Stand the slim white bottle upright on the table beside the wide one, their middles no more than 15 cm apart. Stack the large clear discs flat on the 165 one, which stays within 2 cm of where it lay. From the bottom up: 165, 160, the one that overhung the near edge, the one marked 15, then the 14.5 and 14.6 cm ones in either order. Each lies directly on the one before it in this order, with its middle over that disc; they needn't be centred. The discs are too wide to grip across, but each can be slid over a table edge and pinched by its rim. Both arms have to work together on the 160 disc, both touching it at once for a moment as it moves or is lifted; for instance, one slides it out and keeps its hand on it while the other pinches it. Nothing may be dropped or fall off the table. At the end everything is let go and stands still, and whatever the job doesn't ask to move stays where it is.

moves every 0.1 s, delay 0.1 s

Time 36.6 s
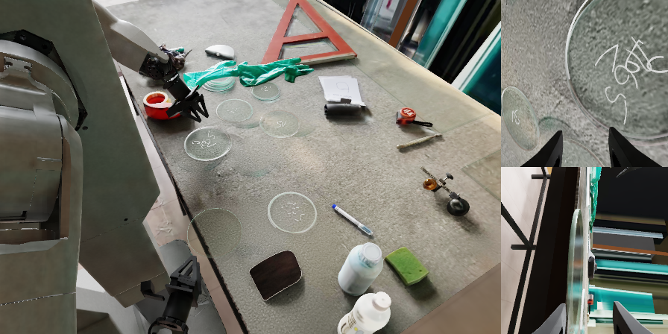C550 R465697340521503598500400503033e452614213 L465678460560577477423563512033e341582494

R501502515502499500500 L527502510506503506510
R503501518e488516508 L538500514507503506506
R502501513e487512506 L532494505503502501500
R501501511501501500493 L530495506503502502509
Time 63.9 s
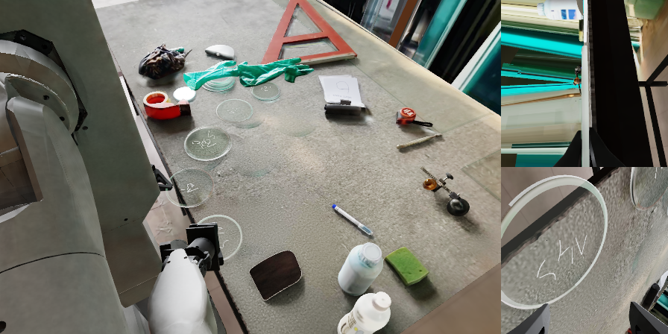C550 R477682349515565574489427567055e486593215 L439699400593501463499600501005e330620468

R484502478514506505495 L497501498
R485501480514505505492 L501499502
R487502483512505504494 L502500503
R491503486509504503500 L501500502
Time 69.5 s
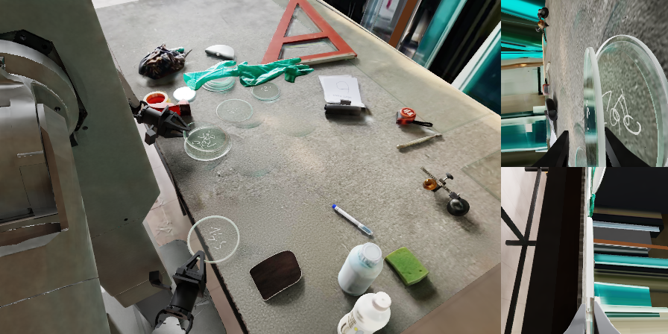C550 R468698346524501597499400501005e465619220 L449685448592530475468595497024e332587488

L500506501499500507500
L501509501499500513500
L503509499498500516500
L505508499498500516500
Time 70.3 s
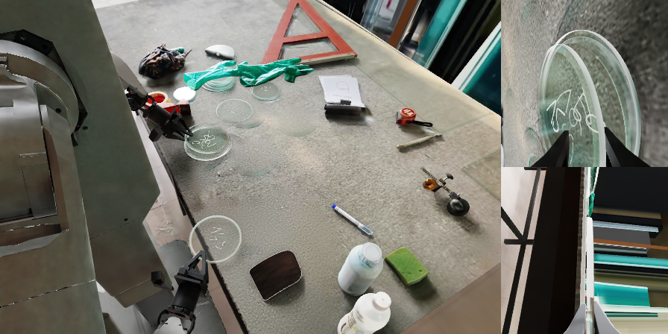C550 R469698346524501597499400501005e464619219 L449692448578557474440580494024e335583490

R502499502 L483486498
R505499501 L487484497
R503499500 L489489499
Re491501498 L493491500
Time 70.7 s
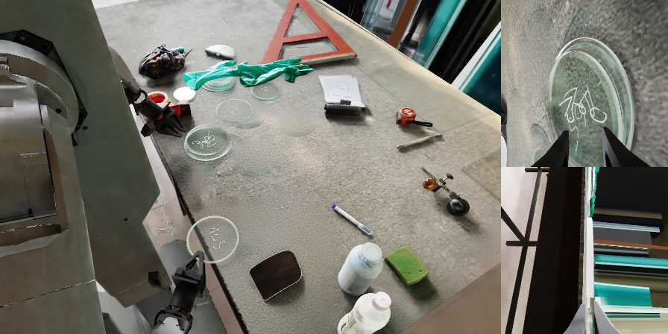C550 R468698346524501597499400501005e463620219 L444685448578557473439579494024e337572493

Re490501498 L495493499
R497501499 L496493498
R495501499 L497494499
R502499501 L496494499
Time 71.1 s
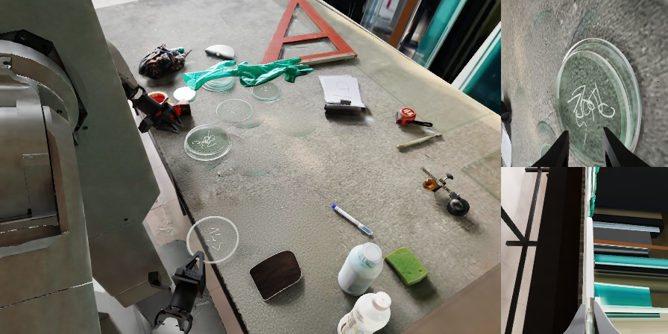C550 R467699346524501597500400501005e461620218 L443682448577557473439579494024e338568494

R504499501 L497494499
R503499501 L497495499
Re492501499 L498498499
Re493501499 L498500499
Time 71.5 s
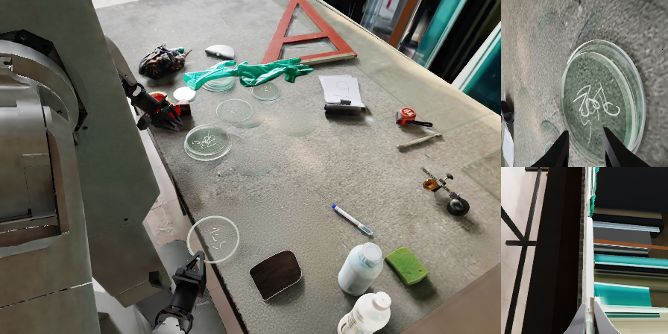C550 R468698346524501597499400501005e461620218 L442680448577558473439579494024e339564495

R497501499 L498502499
R497501499 L498502499
R503499500 L497502499
R505499500 L498502499
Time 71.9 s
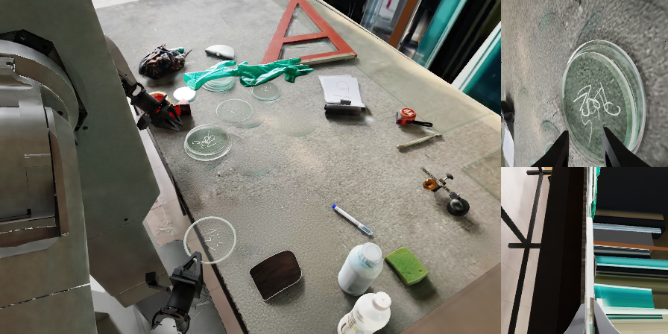C550 R467699346523501597500400501005e459620218 L442680448577558473439579494024e340564495

R502500500 L498501500
hold
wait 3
R500489500 L505499509501498503500
R500479500 L510497518501496506500
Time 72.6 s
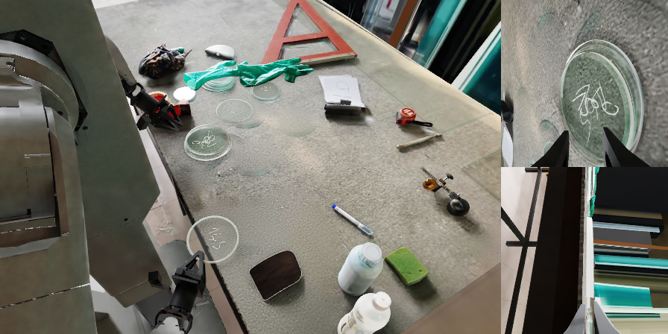C550 R468698346524501597500400501005e460619218 L442680448577559474438578493024e340563495

R500467500 L514495525502495509500
R502465497 L520491530503494508500
R502466497 L518492527503494508500
R505473509498496501496 L515496524502494509510
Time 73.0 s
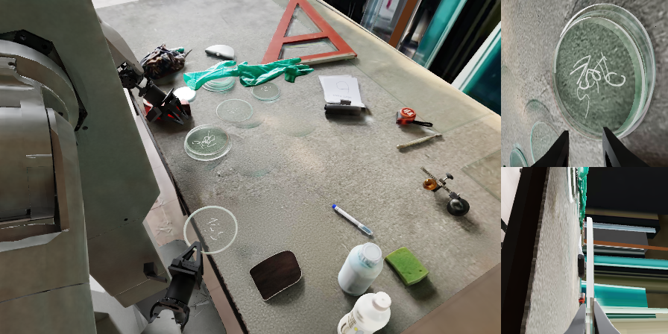C550 R467684347523500597499400500005e463613215 L447679459569570482428568488024e341561496

R510479521497492501496e510493499 L515498524502493510510
R514481525498492500496e509498502 L515497522502494508506
R516484529499492499496 L515498521502494507509
R511494532497489500496 L512500519501493509509
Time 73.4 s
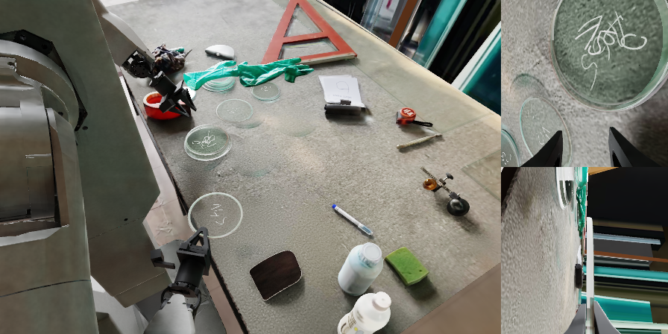C550 R472678354515505599501400505005e467610214 L451679466560579489420559485035e342561496

R513497536497488500496 L513501519501492509505
R512495525499493499496 L511499513501495504500
R511494526499494499496 L511499513501495504509
R507498531497491500496 L509502515501494508509
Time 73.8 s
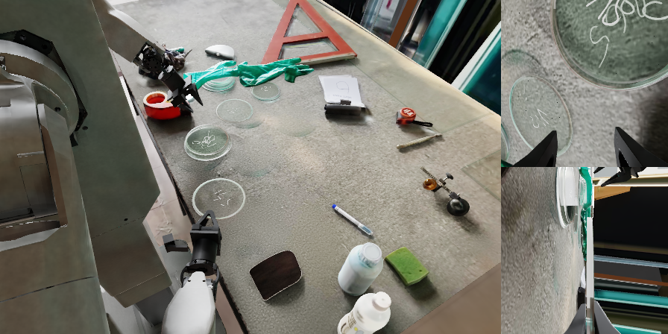C550 R475677366501509600500400509005e471617220 L454679473550586495415548479044e341569496

R507499537497489500496 L513502519501493509506
R508493528501494499496 L514498512501495503500
R505494528500494499496 L512499512501495504509
R499499531497491501496 L510501515501495508509
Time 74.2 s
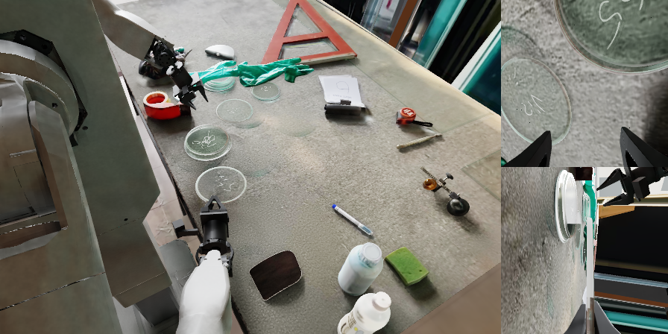C550 R477676378489512599500401512005e474625227 L456680478540592500412538472053e341579494

R499500538496490501496 L515501519502493509506
R502493530501495500496 L516497512501495503500
R501492529501494500496 L515497511501495503509
R496498531498492501495 L511499517501494507509
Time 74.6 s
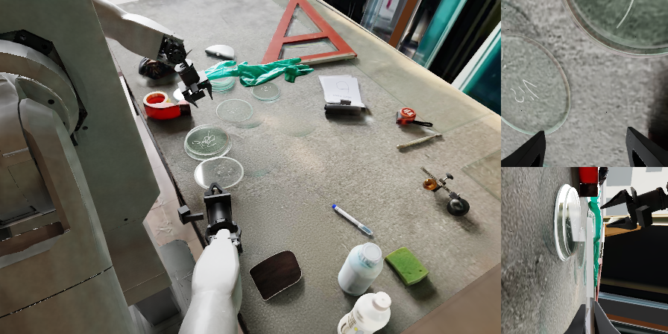C550 R475677388479515596499401516005e475632235 L459681483530595504410529467059e342590492

R496499538497490501496e506527534 L517498522502492508506
R500493530500495500496 L516498512501495503500
R498491530501494501496 L514498511501496504509
R496497532498492501496 L510501515501495508509
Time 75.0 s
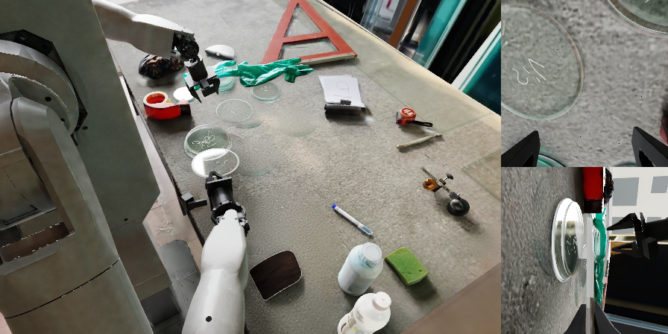C550 R473677400468519593498402519005e477640245 L462680489519598508411521460068e347600491

R498499538497490500496 L516499522503493509506
R500493529500495501496 L517496513502495503500
R498490529501494501496 L517495513501495503509
R496496531498492501496 L511501516501494508509
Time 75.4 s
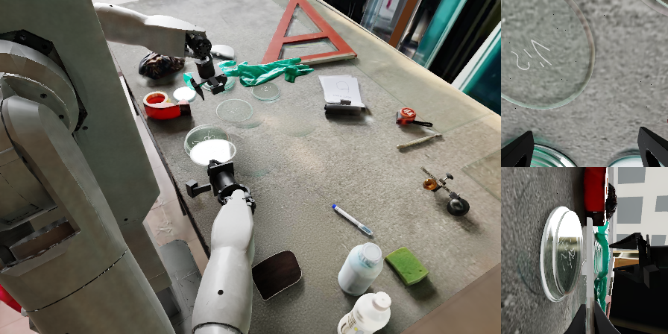C550 R471676412458521588496402521005e481647259 L465681495506599510412510454078e356608490

R496501537496490500496 L515501523502493509506
R499493530500494501496 L517497512501496503500
R497489530501494501496 L516500514501496503507
R496495533498492501496 L514507521502496506507
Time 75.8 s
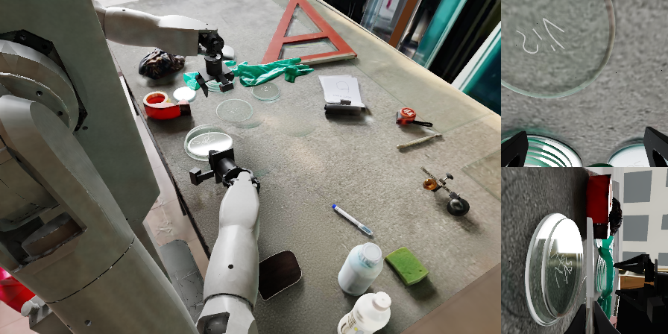C550 R469677423448524582494403524005e485651272 L469682501495599512415502448085e365613490

R497500538496490500496 L518510529502494507500
R498494529500494501496 L518504514500497502500
R496495524501495502496e519496528 L516506511
R497507523499495502496e521494529 L511512515e514501501
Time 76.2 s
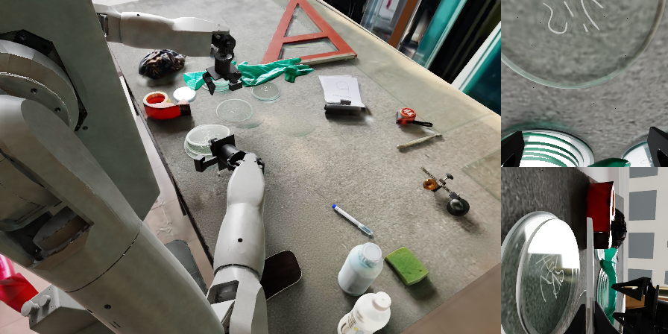C550 R468678433441526576492404527005e488653284 L473685508489598513418498443089e372616490

R501521515497496499496 L507510514e511497503
R507516510 L506500506
R503502504502500501521 L506495502
R499502500500499500521e507496501 L504496501
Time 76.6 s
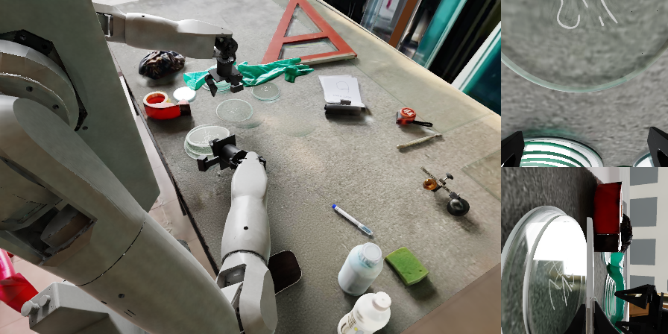C550 R468685437439528574491405529008e493652290 L474689512488598513418497443089e375616490

R498500500500499500516e507496500 L502498501
R502499500 L502499501
R504499500
R503499500
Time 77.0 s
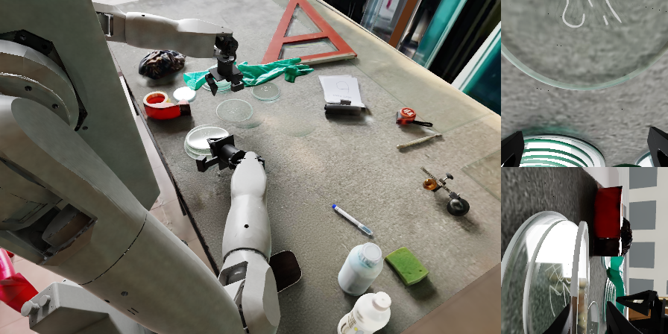C550 R467685437437528573491405529024e494651291 L474689512488598513418498443089e375616490

hold
R501502500497500499500
R500504501494500499500
R499506501490500497500
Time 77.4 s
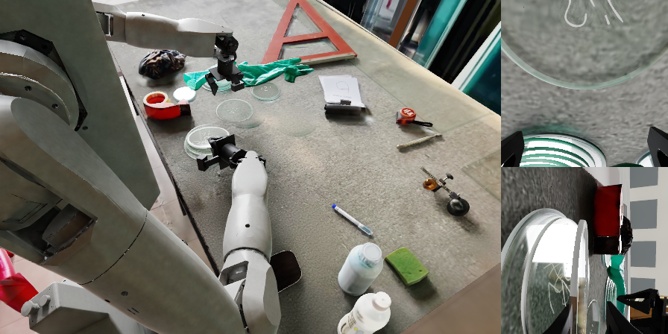C550 R468685438438530572491405531024e494651291 L475688512488598513418498443089e375616490

R499507502487500496500e517490508
R499508502485500495500e520488512 Le501493504
R502507503485500494500 Le501492505
R505503503487500495500 L500498502
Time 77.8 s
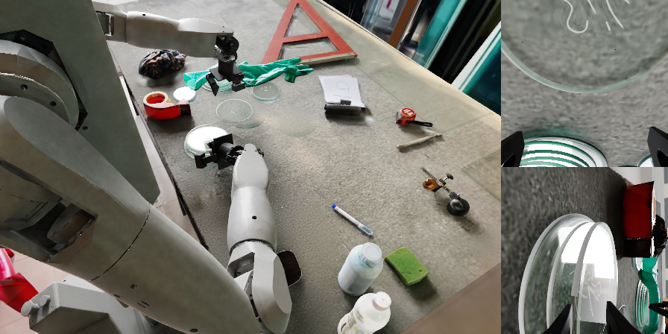C550 R468691437441550563485416552024e500648294 L476689510489599512417497445089e376615491

R501502500489500497500 L497499503
R501500489494500498500 L497500501
R503498478 L497503499
R505491477
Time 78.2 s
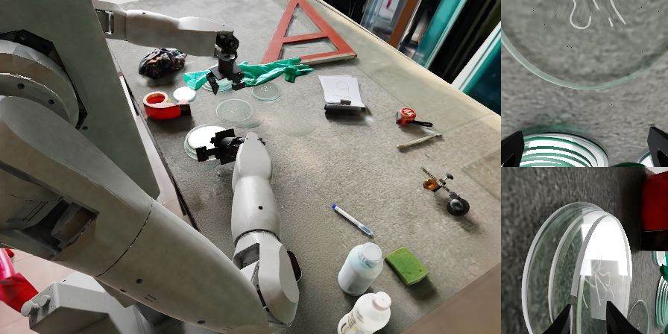C550 R468688437443556559482421558024e503646296 L475688512489599513417498444089e376614491

R507491479
R503488486 Le502493504
R501488490 Le502492505
R500492493 L501496503
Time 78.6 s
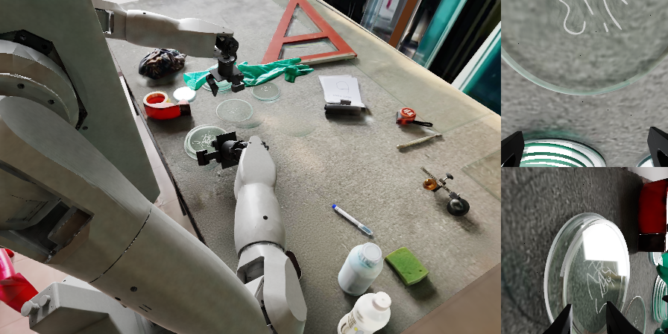C550 R470683429442556559483420558024e505643289 L474690511488598512417497444089e376613492

R502495494 L502496502
R503496495
R504496495 L499502498
R503496495
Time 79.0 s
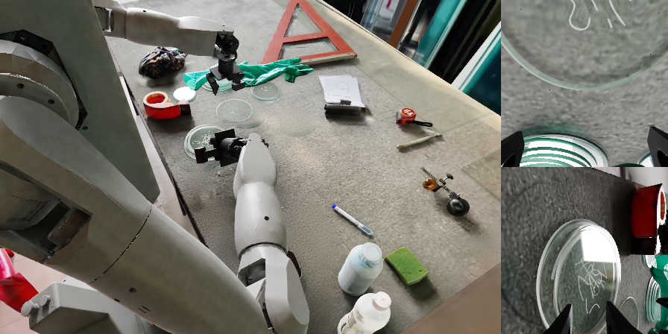C550 R470681429442556559483420558024e505642287 L475688512489599513417498444089e376613492

R502495495
R502496495
R502498496
R502501497 Le502495503
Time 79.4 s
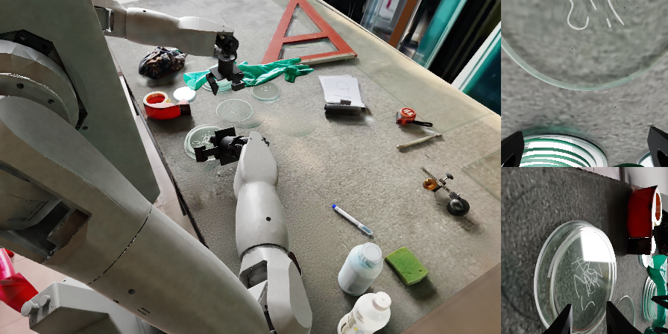C550 R470678427442556559483420558024e506641286 L475688512489598513417498444089e376612493

R501503498 Le502495503
R501503498 L500498502
R501503498 L501498502
R501502499
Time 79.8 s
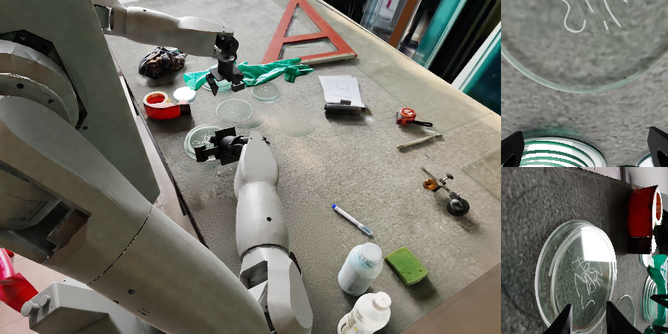C550 R470678427442556559483421558024e506641286 L475688511489599513417498444089e376611493

L499502499
hold
hold
R504500492500500500505 L496509498500498501500
R508499485500500500505 L493517496500496500500
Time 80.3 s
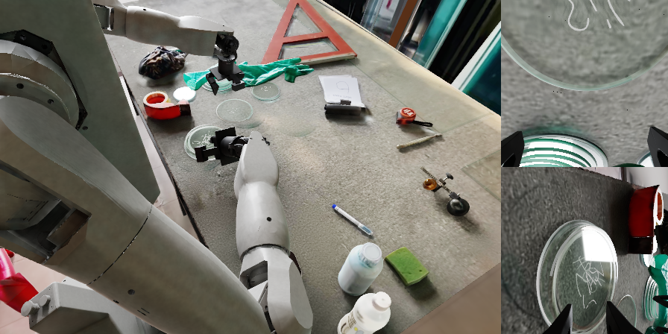C550 R470678427442557559483421559025e506641285 L475688512489598513417498444089e376611493

R514498474499500500513 L495520496500497500500
R518498468499500500511 L496521496
R514499474500500500506 L500514498
R515499473500500500513 L502510496
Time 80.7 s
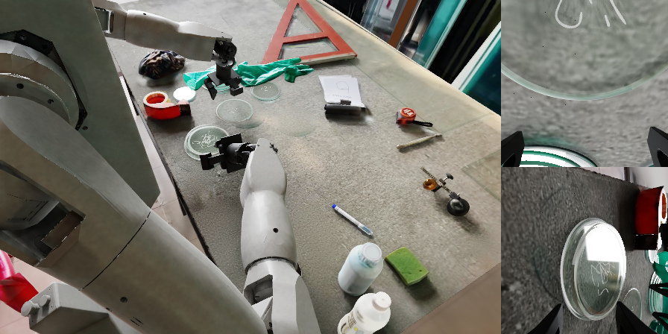C550 R477678416443558558482422560038e508636276 L473694512488598513420498440089e375613492

R514498469500500501513 L502508497
R513496468501499501508 L500509498
R518499466500500500513 L500509497
R518499465499500500512 L500509497
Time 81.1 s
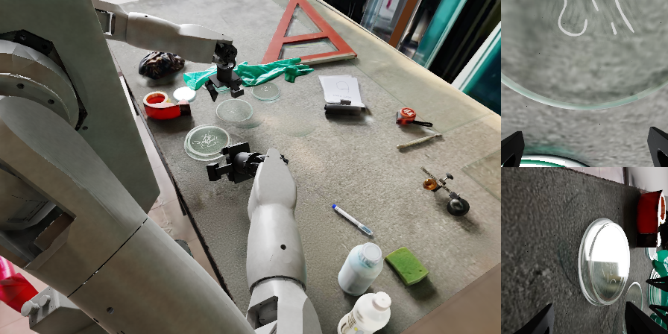C550 R482675405442557559482421559056e509630265 L473696512488598513420499440089e376614492

R517499466499500500507 L501509497
R516498466500500500514 L501509497
R515498466500500500513 L501508496
R515499467500500500507 L501508496
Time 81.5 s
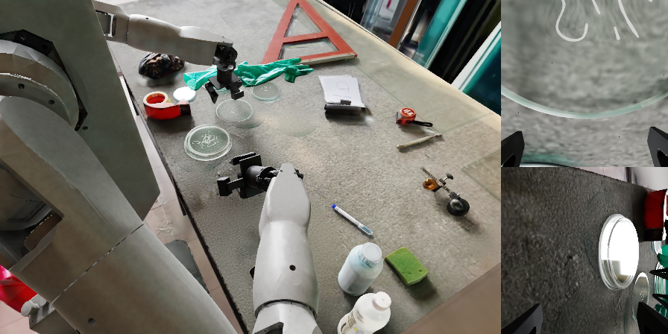C550 R489675394442557559482421559071e509624256 L473698512488598513420498440089e376615491

R514500470500500500511 L500508497
R512500475500500500511e502480482 L500507497
R508500480499499500506e503482487 L500506497
R508499484 L501506498
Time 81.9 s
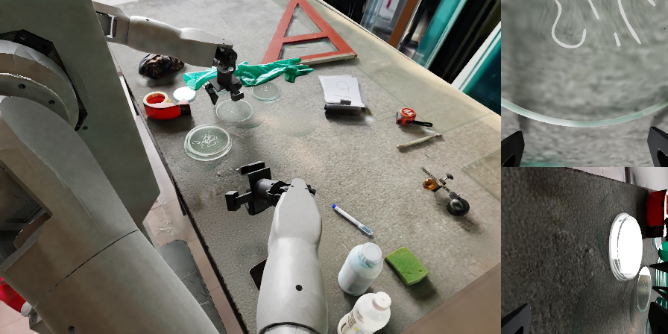C550 R494675383442556559484421559084e508617247 L473699512488598513420498440089e376615491

R508496490 L501505497
R504498494 L501505497
R501499495501500500505 L501504497
R501499494501500500505e504490496 L501504497
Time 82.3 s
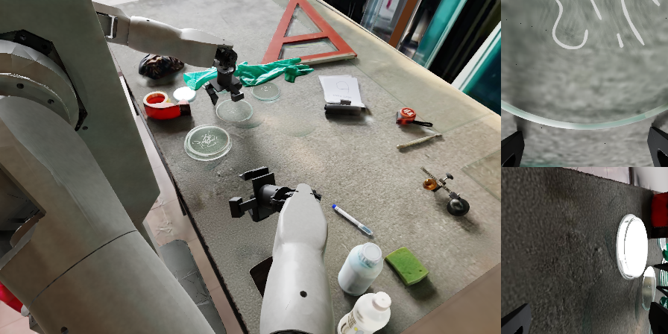C550 R497674380442557558483422560085e509614244 L473700512488598513420498440089e376616491

R503499492e505488495 L501504497
R506499491 L501504497
R508496495 L501504497
R504498496 L500503497
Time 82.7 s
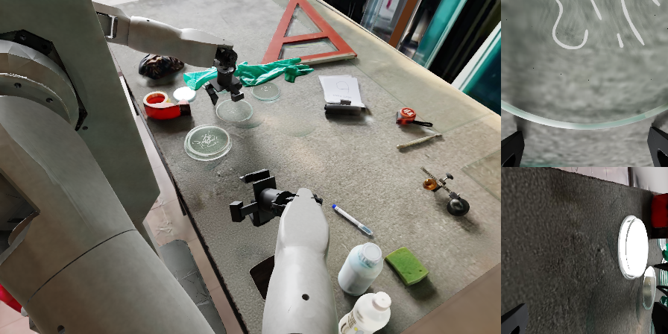C550 R497674377442557559483422560089e509611243 L473700512488598513420498440089e377616491

R501500497 L501503497
L501504497
Re503497501 L501503497
Re503497501 L501503497
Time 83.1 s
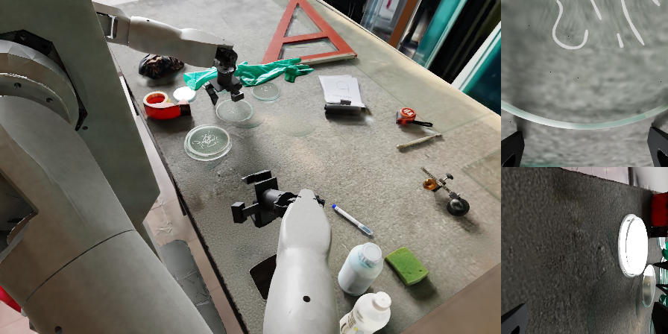C550 R498674376443557559483421560089e509610242 L473700512488598513420498440089e377616491

L501503497
L500503497
L501503498
L501503498
